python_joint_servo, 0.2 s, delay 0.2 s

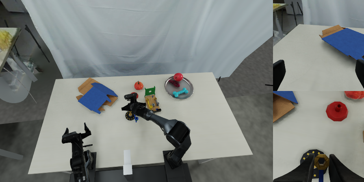R joints 21 98 -68 -28 41 53, 330 -19 153, 53 12 -84, 21 -98 -1, 20. L joints 14 1 -1 -1 21 2, 170 334 170, 92 30 -25, 31 -95 -2, 100. Camera -149 -11 1054, 56 -4 -83, -3 -100 3
right.servo_j([0.360, 1.715, -1.186, -0.491, 0.710, 0.929])
right.gripper.move(0.020)
left.servo_j([0.236, 0.026, -0.024, -0.010, 0.359, 0.033])
left.gripper.move(0.100)

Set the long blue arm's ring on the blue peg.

right.servo_j([-0.001, 1.736, -1.164, -0.250, 0.576, 0.425])
right.gripper.move(0.016)
